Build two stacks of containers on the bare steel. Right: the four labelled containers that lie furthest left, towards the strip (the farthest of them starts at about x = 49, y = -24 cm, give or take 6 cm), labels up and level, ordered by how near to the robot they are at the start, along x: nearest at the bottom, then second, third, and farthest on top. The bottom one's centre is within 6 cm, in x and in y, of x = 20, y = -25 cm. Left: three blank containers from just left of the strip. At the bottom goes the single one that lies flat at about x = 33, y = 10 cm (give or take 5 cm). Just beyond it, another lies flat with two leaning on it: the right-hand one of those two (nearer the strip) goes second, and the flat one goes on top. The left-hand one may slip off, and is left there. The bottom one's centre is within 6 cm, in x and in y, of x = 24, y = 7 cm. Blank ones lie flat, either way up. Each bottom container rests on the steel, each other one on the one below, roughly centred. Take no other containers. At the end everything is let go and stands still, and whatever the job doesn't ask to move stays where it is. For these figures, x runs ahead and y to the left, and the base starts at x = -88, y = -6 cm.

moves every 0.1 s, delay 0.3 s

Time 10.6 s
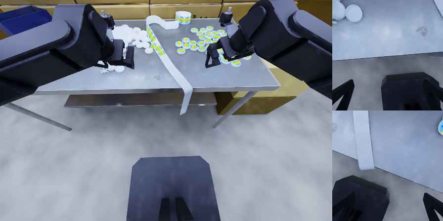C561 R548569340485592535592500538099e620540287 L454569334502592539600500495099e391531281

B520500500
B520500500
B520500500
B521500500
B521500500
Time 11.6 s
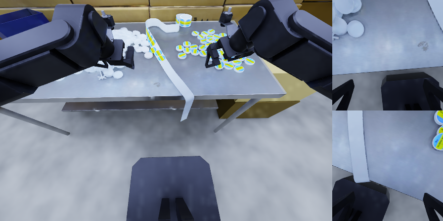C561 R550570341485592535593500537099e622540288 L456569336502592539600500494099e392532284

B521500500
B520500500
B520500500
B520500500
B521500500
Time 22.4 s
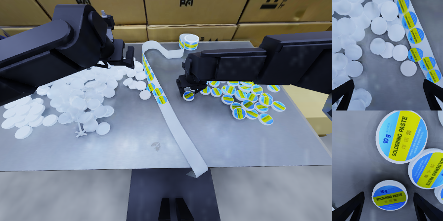C561 R523606335499600501597501522071e589535312 L453570341503592539600500493099e388532291

R501504497
R500502499
hold
hold
hold
R500500500500500500461
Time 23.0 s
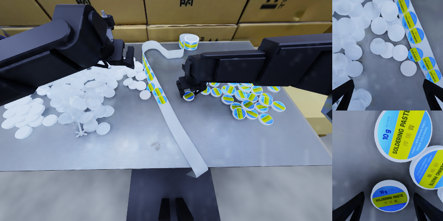C561 R523608334499600500597501522071e589536312 L453570341503592539600500493099e388532291

R500500500500500500461
R500500500500500500476
R500500500500500500481
R500500500500500500481
R500500500500500500481
R500486496
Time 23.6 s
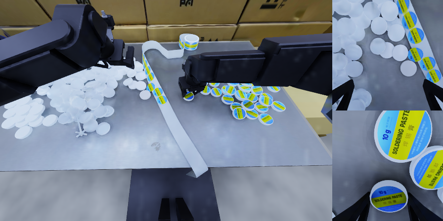C561 R524608334499600500597501522052e589536312 L453570341503592539600500493099e388532291

R500472492
R507469484501492500490
R516474479501485501490
R527487472500483500490
R530492472500485499490
R526494472500484499490
R523496473501483500490e524482486
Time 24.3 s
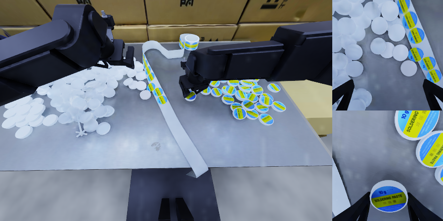C561 R525599327499600499593502537052e593529311 L453570341503592539600500493099e388532291

R525503473501485500490e524485485
R525506475500487499490
R518504483500492499490
R514504487500494500490
R512504490501493501490
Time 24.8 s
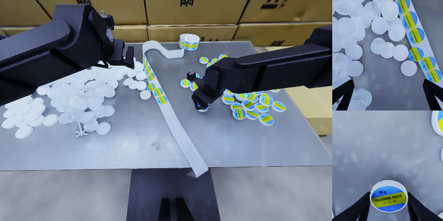C561 R535600313499600499577501563052e604524305 L453570341503592539600500493099e388532291

R515506489500495499490
R513505491500497499490
R509503492500497500490
R509502493500497500490
R509501496
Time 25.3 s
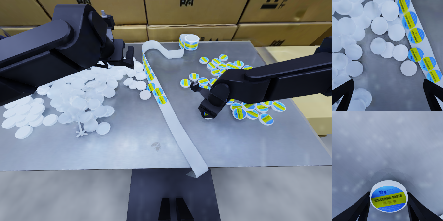C561 R540604307500600499568501573052e609523302 L453570341503592539600500493099e388532291

R507502499
R505504501
R505507500e506509495
R505508499e506510494
R505505499499503500490
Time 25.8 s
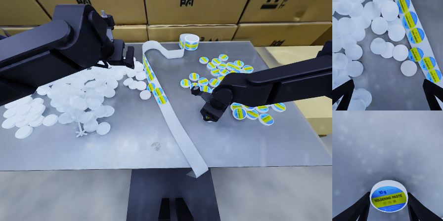C561 R541605305500600500564501577052e610524302 L453570341503592539600500493099e388532291

R506500504501503500490
R506500504
R507500503
R507500503500503500527
R507500503500503500527
R504500503500502500521
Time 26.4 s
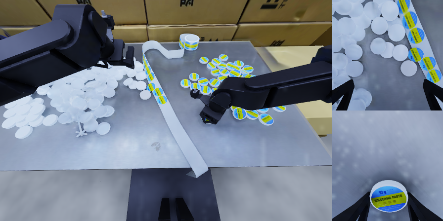C561 R541608304500600499563501578052e610526301 L453570341503592539600500493099e388532291

hold
hold
hold
hold
hold
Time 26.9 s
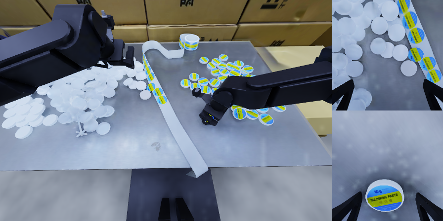C561 R543608305500600499565501576078e611526300 L453570341503592539600500493099e388532291

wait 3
R500494499
R500488499
R500479500
R498471501
R494475516502493501491
R492484529502487501491
R495491533503491499500
R495493537502492499500
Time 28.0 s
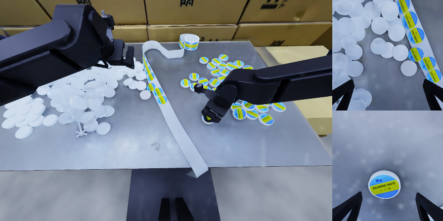C561 R543601305500600498564502577076e612522299 L453570341503592539600500493099e388532291

R488494536501486500500
R490494536503490499500
R491496537503491499500
R489498537502487499500
R490498535503490499500e478489515
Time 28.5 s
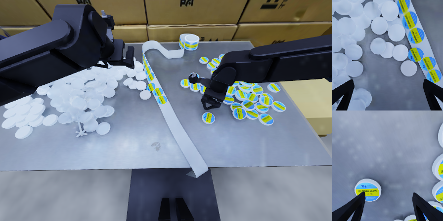C561 R541598318499600497546503589068e610517301 L453570341503592539600500493099e388532291

R490499537503490499500
R492502534502488498500
R492505534502491498500
R494502521502495498500
R495503517502495499500
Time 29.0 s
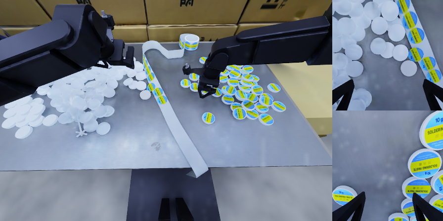C561 R537597333498600498527503596068e603514306 L453570341503592539600500493099e388532291

R494504514501492499500
R493505517501494498500
R492504514502495498500
R493504511502496498500
R494504507500495499500
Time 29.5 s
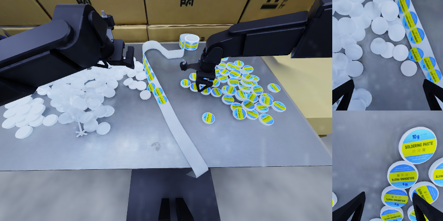C561 R536599342498600498517502598068e597514309 L453570341503592539600500493099e388532291

R493505507500495499500
R493505508501496499500
R493506507501495498500
R494505504501496498500
R493504501
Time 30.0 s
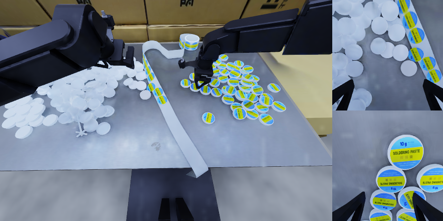C561 R535599347498600499512501599068e593514311 L453570341503592539600500493099e388532291

R494503498
R494503498
R494503498
R494503498
R495502498
R497502499
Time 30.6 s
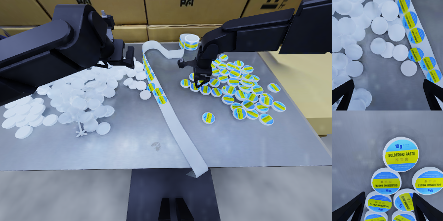C561 R535600349499600500510500599068e592514312 L453570341503592539600500493099e388532291

hold
hold
hold
hold
hold
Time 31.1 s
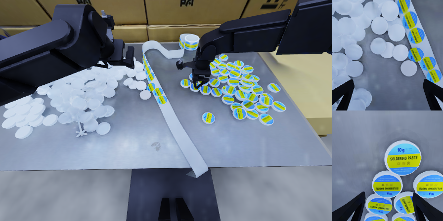C561 R533601349500600500509500600068e591515313 L453570341503592539600500493099e388532291

R501506500
R501511500
R502514499
R502511500
R502508501
R502504502
R502505501
R502506501
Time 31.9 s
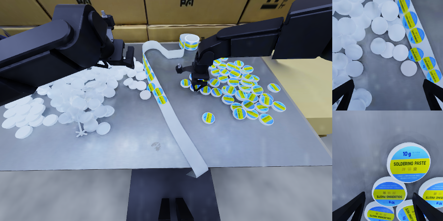C561 R533605348499600500507500600068e590517313 L453570341503592539600500493099e388532291

R502508500
R502506500
R501502501
R501500502
R501500502
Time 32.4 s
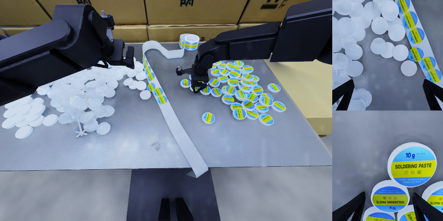C561 R534608347499600500508500600068e590519313 L453570341503592539600500493099e388532291

R501500502
R501499503
R501499502
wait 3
R500499501500500500464
R500500501500500500464
R500500501500500500478
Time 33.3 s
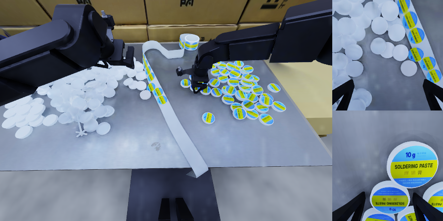C561 R534609347500600500508500600068e590519313 L453570341503592539600500493099e388532291

R500500501500500500481
R500500500500500500481
R499500500500500500480
R500486496
R500472492
R501470479
R507477470
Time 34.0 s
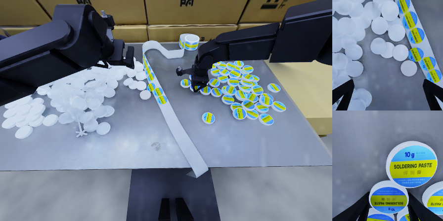C561 R534609348500600500508500600053e590519313 L453570341503592539600500493099e388532291

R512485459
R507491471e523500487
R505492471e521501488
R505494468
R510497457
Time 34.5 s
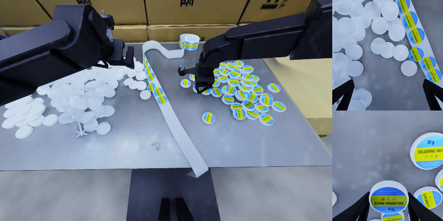C561 R535599337501600500508500600053e597513309 L453570341503592539600500493099e388532291

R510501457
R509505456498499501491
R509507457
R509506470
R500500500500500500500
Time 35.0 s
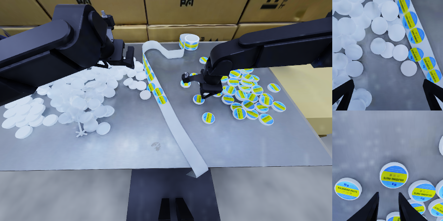C561 R537596323500600502509498600029e605513305 L453570341503592539600500493099e388532291

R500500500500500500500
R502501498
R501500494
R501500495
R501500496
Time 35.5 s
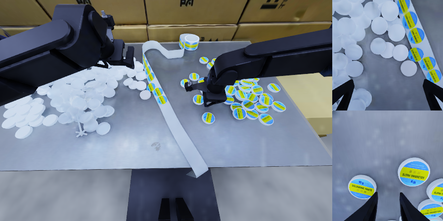C561 R539598317500600500509500600031e608515303 L453570341503592539600500493099e388532291

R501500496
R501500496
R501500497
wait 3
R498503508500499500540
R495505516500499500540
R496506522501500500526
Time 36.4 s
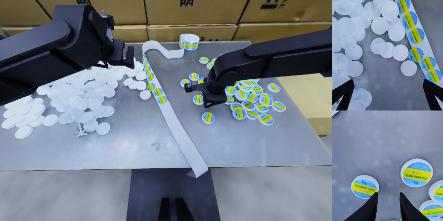C561 R538598315499600500507500600031e608515303 L453570341503592539600500493099e388532291

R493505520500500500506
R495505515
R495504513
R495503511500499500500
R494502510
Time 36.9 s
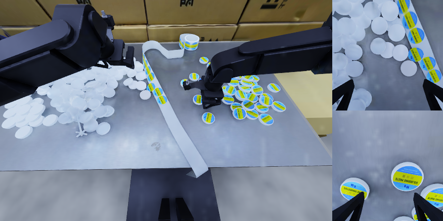C561 R538600321500600499506501600072e605516304 L453570341503592539600500493099e388532291

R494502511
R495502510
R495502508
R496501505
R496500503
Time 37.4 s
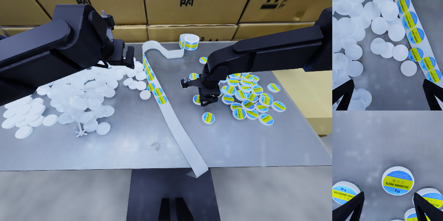C561 R537601324500600499505501600072e603516306 L453570341503592539600500493099e388532291

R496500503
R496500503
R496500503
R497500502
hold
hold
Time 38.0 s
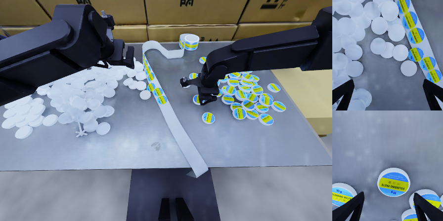C561 R536602326501600499505500600072e602516307 L453570341503592539600500493099e388532291

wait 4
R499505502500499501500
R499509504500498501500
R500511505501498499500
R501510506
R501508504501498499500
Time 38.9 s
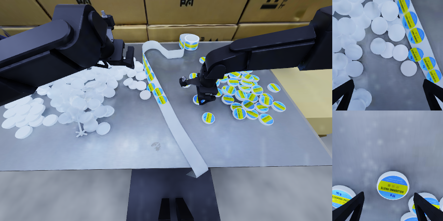C561 R535603326499600498504502600072e601517307 L453570341503592539600500493099e388532291

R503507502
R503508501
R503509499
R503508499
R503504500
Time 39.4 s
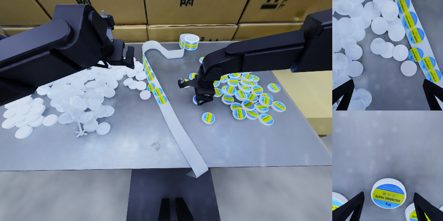C561 R534605328498600499502501600072e600519308 L453570341503592539600500493099e388532291

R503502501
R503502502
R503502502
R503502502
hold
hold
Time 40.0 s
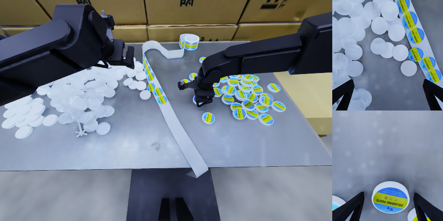C561 R534607327498600499501501600072e600520308 L453570341503592539600500493099e388532291

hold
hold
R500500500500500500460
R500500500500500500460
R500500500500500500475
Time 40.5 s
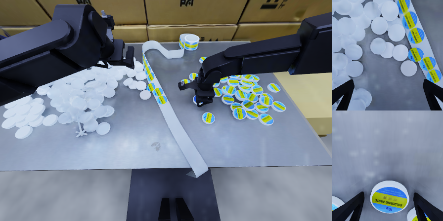C561 R535608328499600500501500600072e599520308 L453570341503592539600500493099e388532291

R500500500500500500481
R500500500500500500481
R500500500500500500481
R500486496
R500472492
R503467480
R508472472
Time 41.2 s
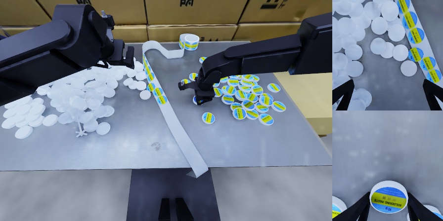C561 R535608328500600500502500600052e600519308 L453570341503592539600500493099e388532291

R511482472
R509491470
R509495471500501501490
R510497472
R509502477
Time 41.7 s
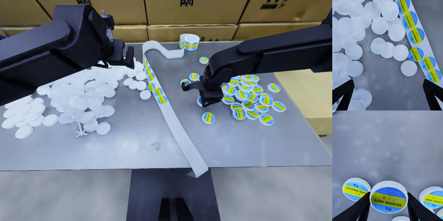C561 R536598318500600500501500600052e605515305 L453570341503592539600500493099e388532291

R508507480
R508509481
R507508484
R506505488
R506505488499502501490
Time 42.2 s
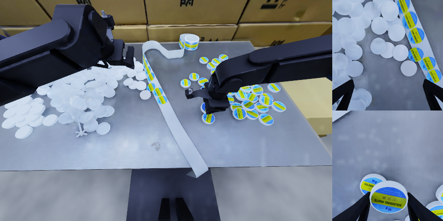C561 R539599310500600501501499600052e609516302 L453570341503592539600500493099e388532291

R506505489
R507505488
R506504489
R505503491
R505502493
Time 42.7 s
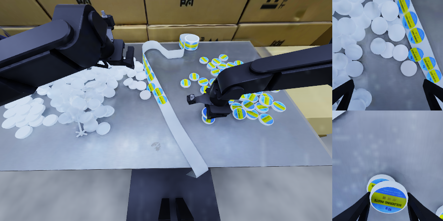C561 R540601306499600501502499600052e611518301 L453570341503592539600500493099e388532291

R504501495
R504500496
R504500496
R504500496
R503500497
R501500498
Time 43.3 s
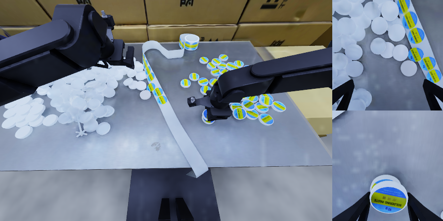C561 R540602304499600501502499600052e611519300 L453570341503592539600500493099e388532291

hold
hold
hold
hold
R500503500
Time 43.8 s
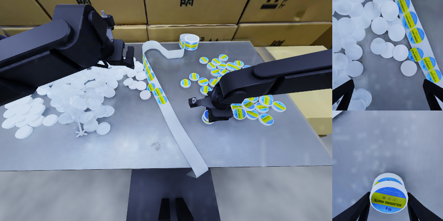C561 R541602303499600500503500600052e612519300 L453570341503592539600500493099e388532291

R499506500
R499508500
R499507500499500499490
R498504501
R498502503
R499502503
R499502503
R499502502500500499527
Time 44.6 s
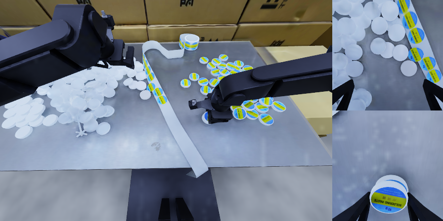C561 R541604302499600500503500600052e612520300 L453570341503592539600500493099e388532291

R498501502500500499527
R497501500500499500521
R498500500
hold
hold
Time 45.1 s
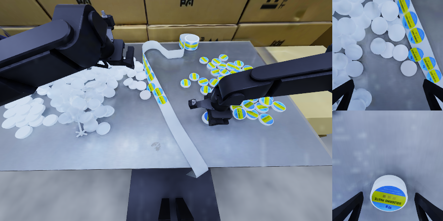C561 R541605303499600500503500600076e612520300 L453570341503592539600500493099e388532291

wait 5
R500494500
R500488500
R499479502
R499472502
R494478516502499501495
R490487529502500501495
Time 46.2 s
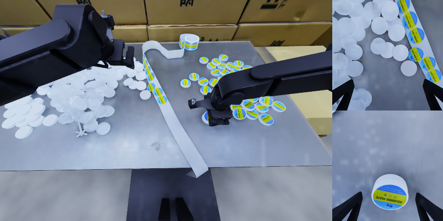C561 R542603303501600498504502600077e611519300 L453570341503592539600500493099e388532291

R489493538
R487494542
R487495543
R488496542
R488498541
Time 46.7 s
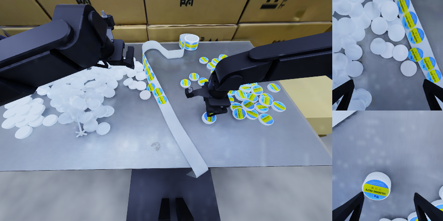C561 R538597311501600498502502600072e608515303 L453570341503592539600500493099e388532291

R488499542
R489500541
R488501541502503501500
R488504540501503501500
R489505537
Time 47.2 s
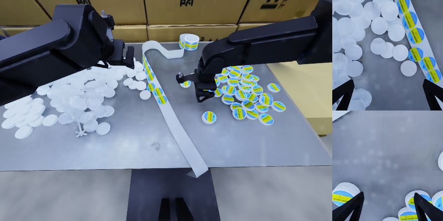C561 R532597328501600498502502600072e598514309 L453570341503592539600500493099e388532291

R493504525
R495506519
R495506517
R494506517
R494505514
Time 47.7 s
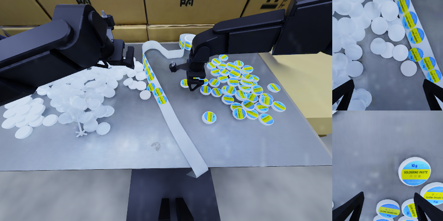C561 R526599344500600500504500600072e588515314 L453570341503592539600500493099e388532291

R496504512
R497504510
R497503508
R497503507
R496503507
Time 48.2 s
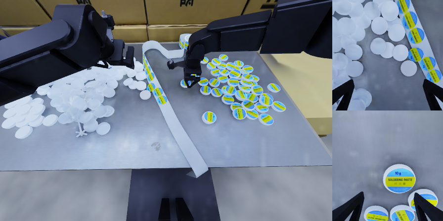C561 R524601351500600499504501600072e583516316 L453570341503592539600500493099e388532291

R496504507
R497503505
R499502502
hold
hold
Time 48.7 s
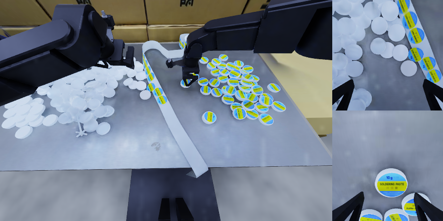C561 R523602354500600499504501600072e580517317 L453570341503592539600500493099e388532291

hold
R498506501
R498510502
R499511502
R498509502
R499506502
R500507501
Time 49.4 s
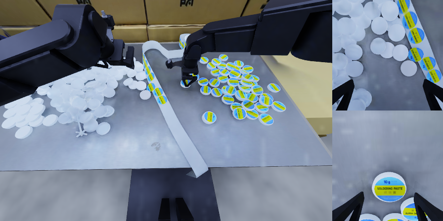C561 R522604354499600499505501600072e579519317 L453570341503592539600500493099e388532291

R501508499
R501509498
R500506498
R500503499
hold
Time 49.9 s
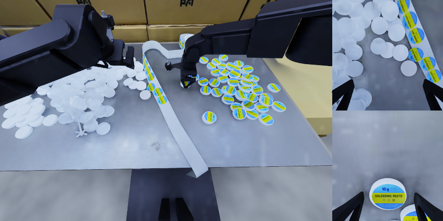C561 R522607355499600499505501600072e578521318 L453570341503592539600500493099e388532291

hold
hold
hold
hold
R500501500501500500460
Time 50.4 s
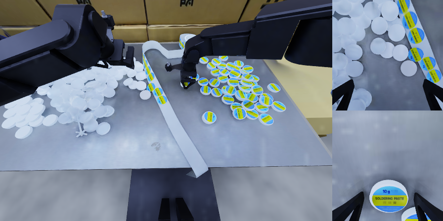C561 R522608355499600499505501600072e577521318 L453570341503592539600500493099e388532291

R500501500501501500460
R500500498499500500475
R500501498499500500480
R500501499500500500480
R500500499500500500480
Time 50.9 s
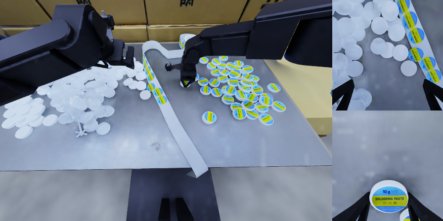C561 R522608355499600501505500600053e577521318 L453570341503592539600500493099e388532291

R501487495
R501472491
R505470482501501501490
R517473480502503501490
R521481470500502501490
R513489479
